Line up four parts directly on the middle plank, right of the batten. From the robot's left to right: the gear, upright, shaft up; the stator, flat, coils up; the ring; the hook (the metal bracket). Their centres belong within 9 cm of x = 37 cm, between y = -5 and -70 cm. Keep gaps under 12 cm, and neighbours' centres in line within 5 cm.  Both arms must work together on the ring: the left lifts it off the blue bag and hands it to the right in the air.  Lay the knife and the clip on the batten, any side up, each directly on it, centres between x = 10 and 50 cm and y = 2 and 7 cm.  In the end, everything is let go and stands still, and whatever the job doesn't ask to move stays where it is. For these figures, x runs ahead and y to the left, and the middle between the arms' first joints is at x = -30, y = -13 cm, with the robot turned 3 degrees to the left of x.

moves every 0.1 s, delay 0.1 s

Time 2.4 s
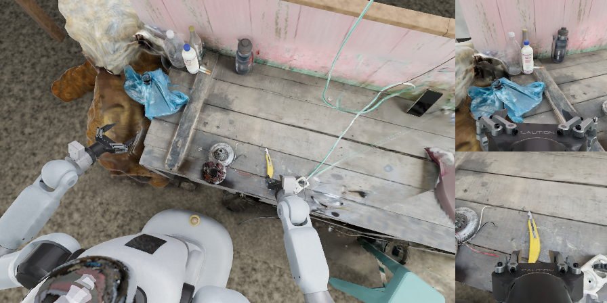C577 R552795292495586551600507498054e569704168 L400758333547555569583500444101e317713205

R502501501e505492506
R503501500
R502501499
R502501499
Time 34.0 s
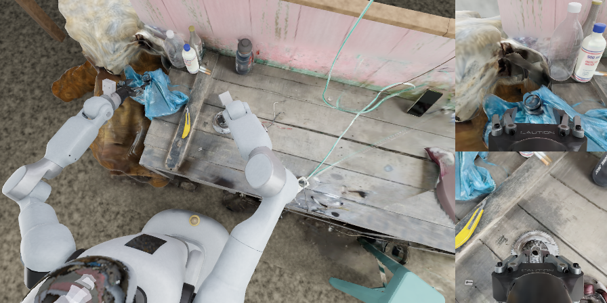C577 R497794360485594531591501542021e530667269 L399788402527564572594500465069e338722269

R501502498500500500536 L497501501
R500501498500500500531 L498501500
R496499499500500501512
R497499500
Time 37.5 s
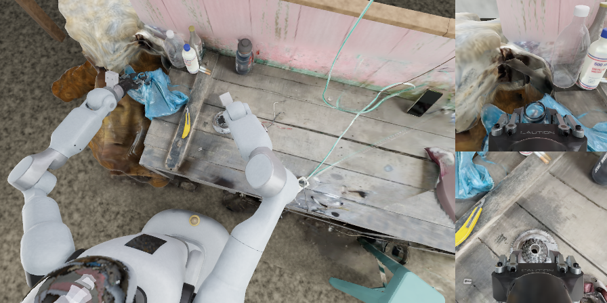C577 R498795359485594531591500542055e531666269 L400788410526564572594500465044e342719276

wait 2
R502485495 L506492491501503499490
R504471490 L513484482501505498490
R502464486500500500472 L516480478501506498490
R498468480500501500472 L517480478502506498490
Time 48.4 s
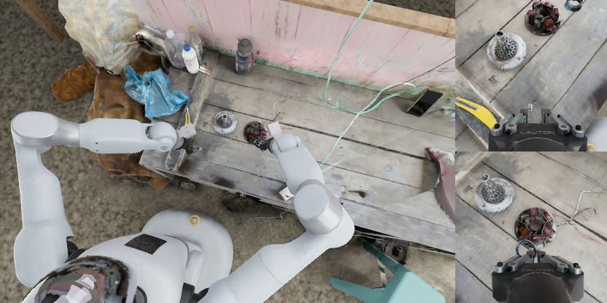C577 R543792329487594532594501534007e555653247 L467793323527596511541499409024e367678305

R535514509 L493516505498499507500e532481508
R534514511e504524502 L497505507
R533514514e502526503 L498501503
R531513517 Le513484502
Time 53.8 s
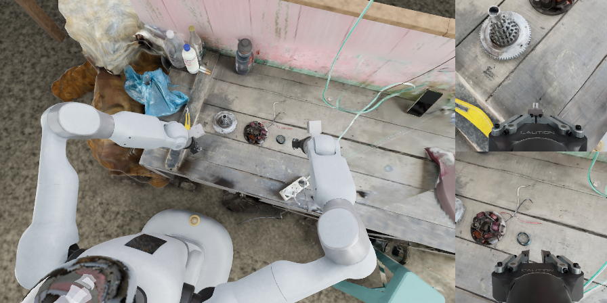C577 R575776326499594534600500503024e564647232 L468806326519598509542500409000e397663309

L500493498
Re490491511 L500494498
Re489490512 L500494498
R502499499 L499494498
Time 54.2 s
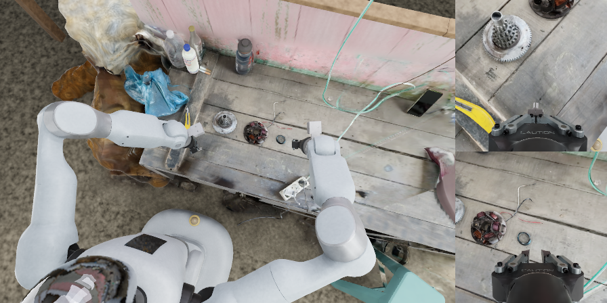C577 R574777326499594534600500502024e563646233 L467803326519598509542500409000e396660308

R501499500 L500495498
L500498497e504494499
Re494495506 L500499497e505495499
Re495496506 L500500498
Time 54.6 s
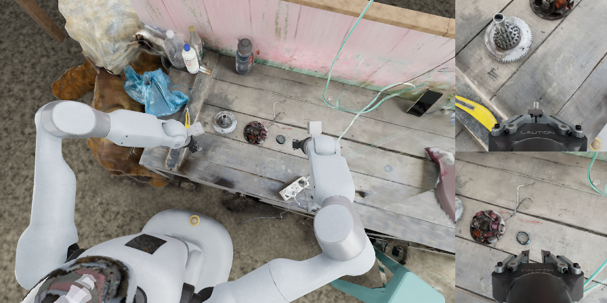C577 R575777325499594534600500502024e562645234 L467801326519598509542501409000e396659308

L500500498
L501500498
L501500498
L501500498
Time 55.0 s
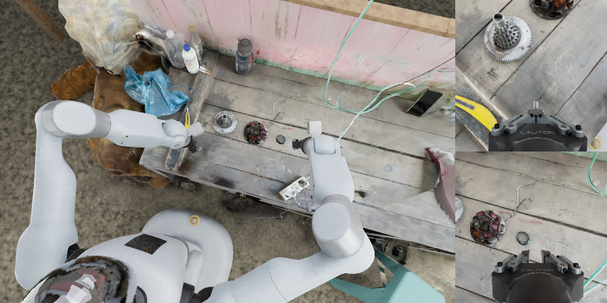C577 R575777326499594534600500502024e561644235 L467801326519598509542500409000e396658308

hold
hold
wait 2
L500509500500500500524
L500516500500500500524
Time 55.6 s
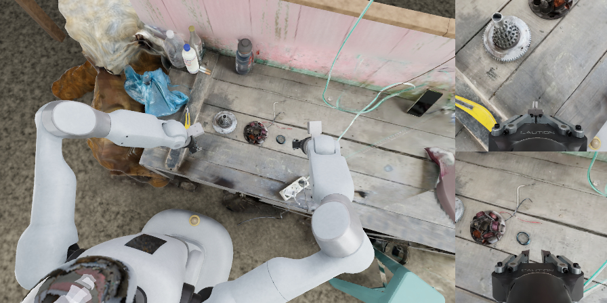C577 R575777326499594534600500502024e561644236 L468802325519598509541500409004e397659308

L499517500500500500519
L499511503501500500505
L499509503
L500508503
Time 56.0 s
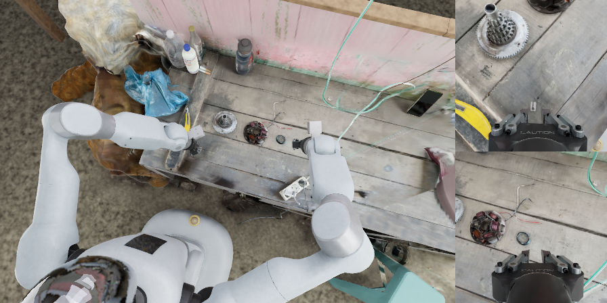C577 R575777326499594534600500502024e561644236 L468808324519598508541500409023e398663309

L500508504
L500508504
L499507503
L500506503
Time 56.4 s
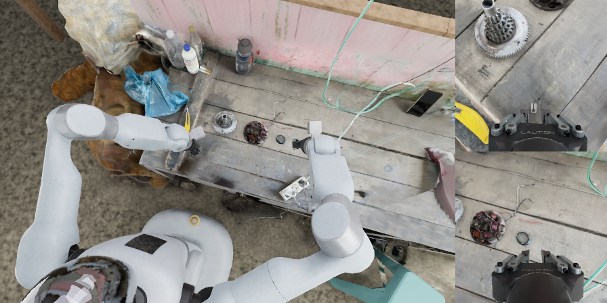C577 R575777326499594534600500502024e561644236 L468811325519598509541500409023e399665309

L500505503e497509501
L500503503e496507501
L499501503
L498500503
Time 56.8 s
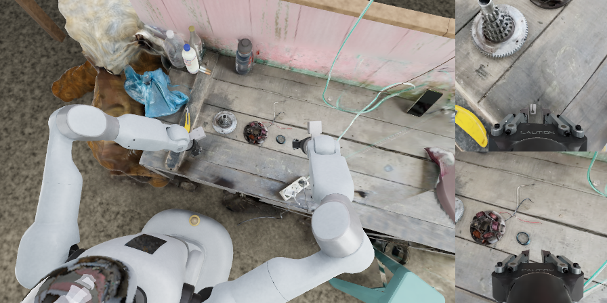C577 R575777326499594534600500502024e561644236 L468812325519598508541500409023e399668309

L498500503
L498500503
L499500502
hold
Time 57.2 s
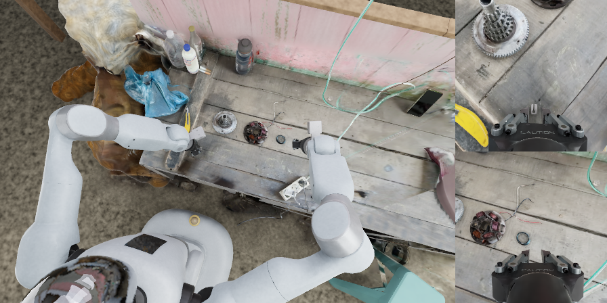C577 R575777326499594534600500502024e561644236 L468812325519598509541500409023e399668309

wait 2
L500501500500500500494
L500501500500500500494
L500501500500500500478
L500501500500500500481
L500501500500500500490
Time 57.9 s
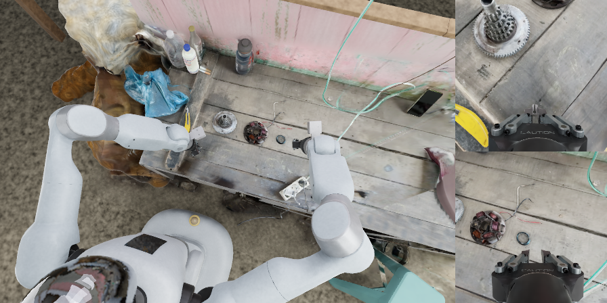C577 R575777326499594534600500502024e561644236 L468812325519598509541500409010e398667309

L500500500500500500491
L500500500500500500491
L499489500
L499478499
L499473499
L500474496
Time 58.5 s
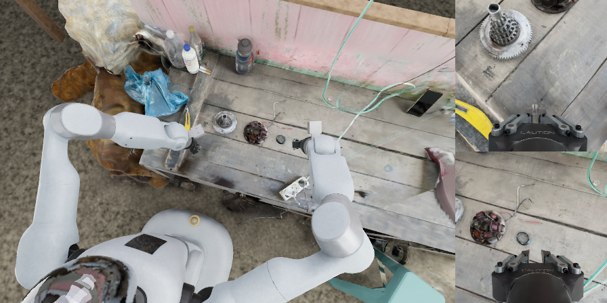C577 R575777326499594534600500502024e561644236 L467807326519598510541501409010e397664309

L500484496
L501495497
L500500497
L500500498
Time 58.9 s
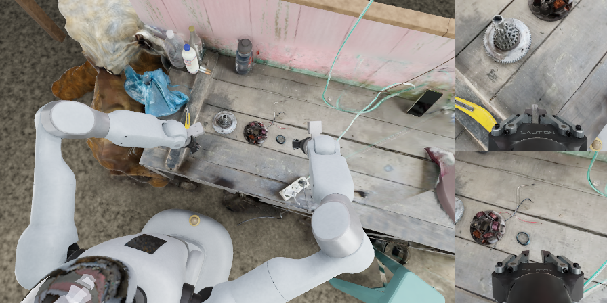C577 R575777326499594534600500502024e561644236 L468801326519598510541501409010e395659308

L500500498
L500500498
hold
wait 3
R505500489500495500519 L486500498
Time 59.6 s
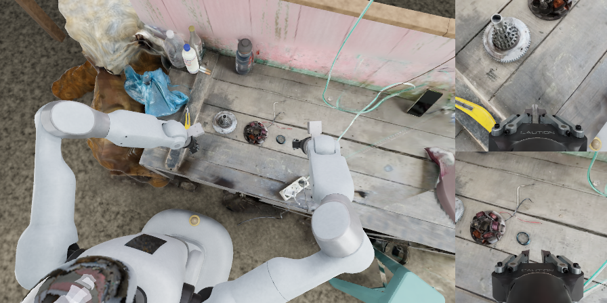C577 R575777326499594534600500502024e561644235 L468801325519598509541501409010e394659308

R510500478500490501519 L473501496
R516502469500488501513 L465502495
R516502468501487500500 L467502493
R515501468501488501500 L466501493
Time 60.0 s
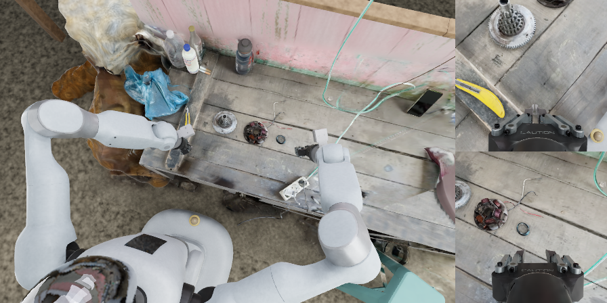C577 R579776317493594535598500518042e563643230 L457802324519598509541501409010e387658308

R514500468501488501500 L466501493
R516500469501487500500 L468503493e482493496
R516500469500487501500 L470504493e483495496
R517501469500488501500e511507478 L481510496
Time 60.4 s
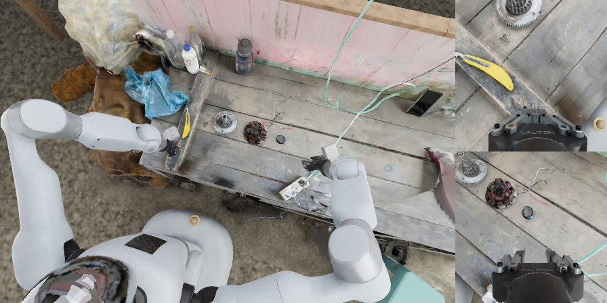C577 R584776304485593534593501538042e567643222 L443803322519598509541501409010e379655306

R519500470501488500500e512508476 L493515498
R516499472502488501500 L500510500
R516498472502487501500 L500502503
R518500469501487500500 L501499503
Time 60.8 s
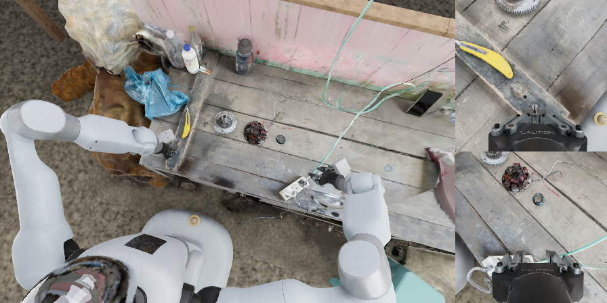C577 R590776292477592531583502555042e571646214 L439807320519598508541500409010e377657306

R519501469501488500500 L501499502
R518502470501488500500e508513483 L501500502500500500514
R519505469501488500500e508516483 L501500502500500500512
R517508472501489501500 L501500502500500500510
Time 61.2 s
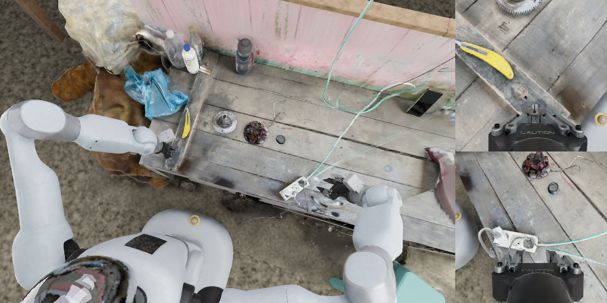C577 R597777279471592527570501571042e573649209 L439807321519598509541500409015e377657306

R518511473501489500500
R518516474501491500500
R517519475500492500500
R511513485499496500500
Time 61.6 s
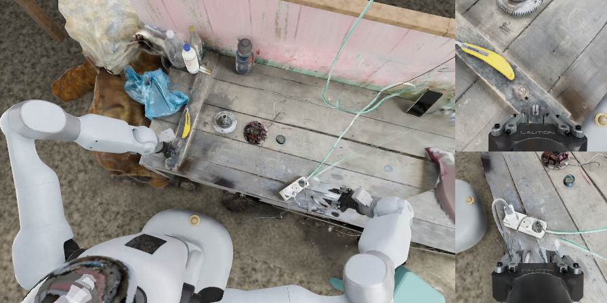C577 R603781268466591524558500581042e575656207 L439807321519598509541500409021e377657306

R510513489500497500500e503517496
R509514491501496500500e504521495
R509516487500498500500
R506510493
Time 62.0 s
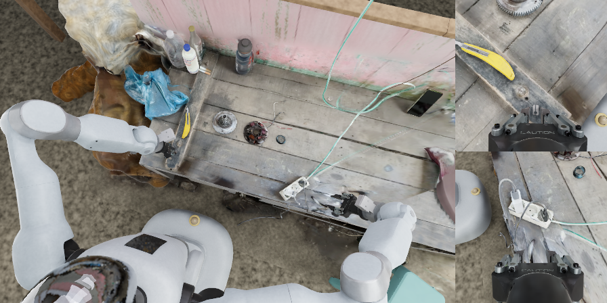C577 R607787263464591522553500585042e576663207 L439807321519598509541500409021e377657306

R505508494500498500500
R504508495
R504508494e502512495
R503506495500499500500e502512493
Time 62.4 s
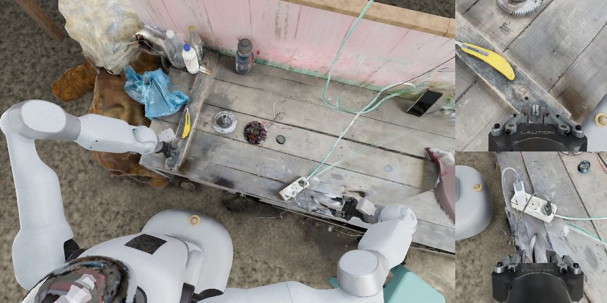C577 R609790260464591521551501586042e576667208 L439807321519598509541500409021e377657306

R503505497
R503505497500499500500
R503505496
R502505497500499500500
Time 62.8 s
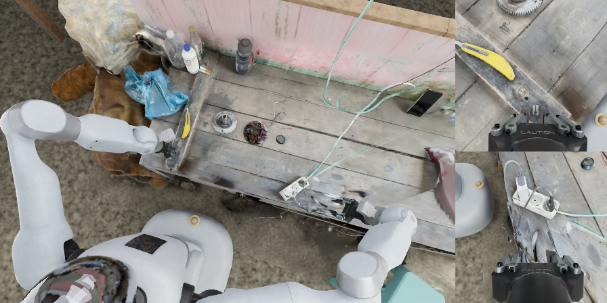C577 R611792259464591520550500587042e577670207 L439807321519598509541500409021e377657306

R502504497e501510494
R501502499e501508494
hold
hold
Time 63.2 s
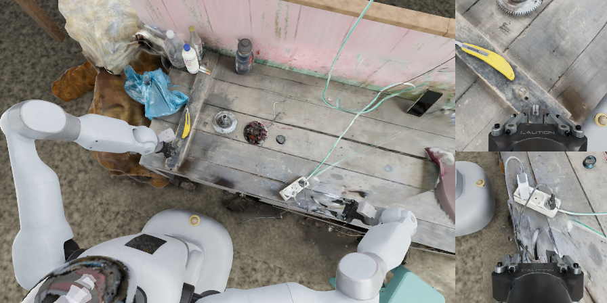C577 R611793258463591520549500587042e577672206 L439807321519598509541500409021e377657306

hold
R495510502 L499487500
R491519503500502500500 L499475500
R487523504500503501500 L496468499
R486522505500503501500 L492467496
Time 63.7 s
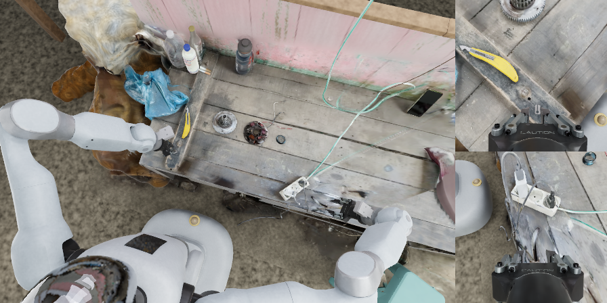C577 R610798259464591521551500586042e577674206 L439800322519598509541501409021e375652305

R490516503e500510496 L492477496
R491514503e500511495 L489478495
R492514505 L484474495
R495512502 L488478498
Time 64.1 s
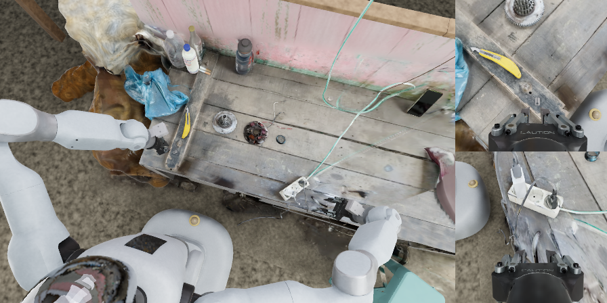C577 R606805261464591522553500585042e577678207 L435789322519598509541500409021e369643300

R495510503 L488481496e496478489
R496511503 L486479495e496474486
R496508502 L492485499
R498503501500500500460e500505496 L497497497
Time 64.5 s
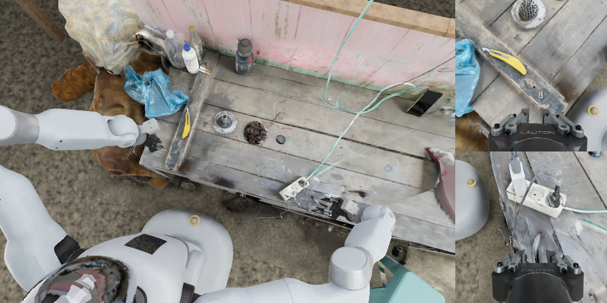C577 R604809261464591522553501585042e576680208 L430780322519598509541501409021e365635295

R500500502501500500460e501503495 L498501496
R499500501501501501470 L499501497
R500500499500500500489 L499501498
R500500499500500500492
